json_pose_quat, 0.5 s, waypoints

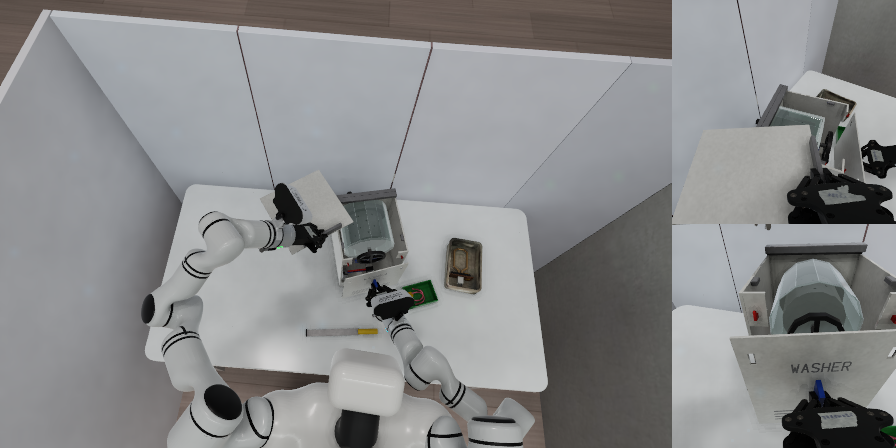R 360 -64 141, 71 28 -65, 36 -93 -1, 7. L 425 96 331, 37 -52 -77, -81 -59 0, 7. Camera 34 44 1269, 41 2 -91, 9 -100 2
{"right": {"position": [0.360, -0.064, 0.141], "rotation": [0.080, -0.892, -0.164, -0.413], "gripper": 0.007}, "left": {"position": [0.425, 0.096, 0.331], "rotation": [0.154, 0.838, -0.428, 0.302], "gripper": 0.007}}

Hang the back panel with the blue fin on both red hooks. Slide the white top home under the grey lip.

{"right": {"position": [0.361, -0.064, 0.140], "rotation": [0.080, -0.893, -0.163, -0.413], "gripper": 0.000}, "left": {"position": [0.388, -0.034, 0.320], "rotation": [0.204, 0.747, -0.572, 0.270], "gripper": 0.000}}
